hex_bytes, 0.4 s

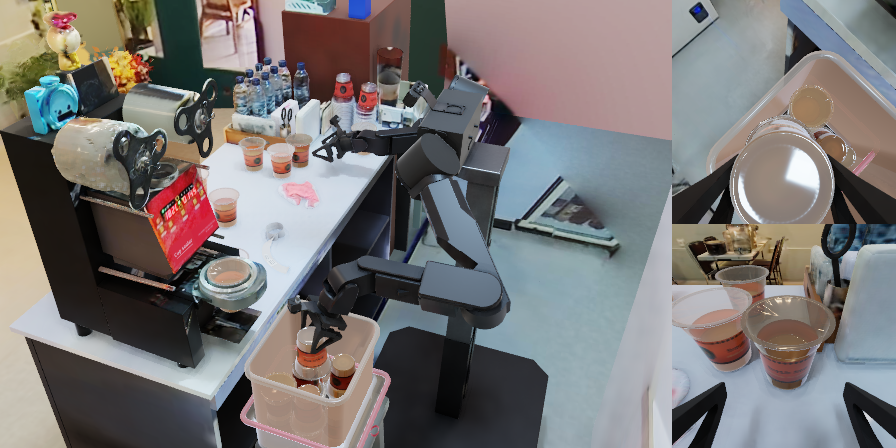R -55 1036 1984, -89 32 31, 33 2 94, 90. L -60 1055 1066, -46 87 -18, -39 -2 92, 61. Camera 1118, 0 56 83, 100 0 0

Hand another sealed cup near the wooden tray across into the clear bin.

7F980D80680080080018C8007FC800800800800CC7
